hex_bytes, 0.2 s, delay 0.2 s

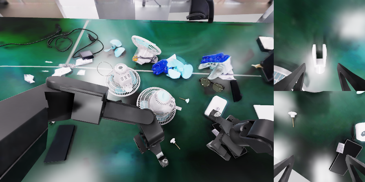R 300 498 86, -15 98 15, 71 0 70, 99. L 38 583 82, -3 100 0, -87 -3 -50, 59. Base. Camera 633, -1 86 51, 100 1 0

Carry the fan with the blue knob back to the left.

8008008008008008000087E47E16977F181C71A4D2800800800
